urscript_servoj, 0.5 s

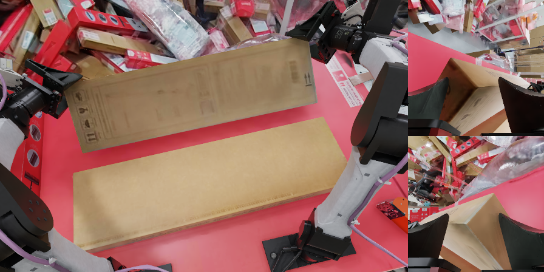R joints -30 118 89 -7 -49 31, 509 -354 160, 84 39 -37, -8 -60 -79, 87. L joints 23 111 80 0 44 -36, 507 287 165, 83 -40 -38, 7 -60 80, 87. Camera 5 -4 701, 45 -4 -89, -21 -98 -6
servoj([-0.5289, 2.0523, 1.5518, -0.1173, -0.8596, 0.5351]) # right
rq_move(0) # right
servoj([0.3978, 1.9325, 1.3879, -0.0066, 0.7656, -0.6287]) # left
rq_move(0) # left

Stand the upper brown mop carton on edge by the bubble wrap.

servoj([-0.4959, 1.9765, 1.6593, -0.2087, -0.9623, 0.5819]) # right
servoj([0.3779, 1.8482, 1.4822, -0.0941, 0.8839, -0.6603]) # left
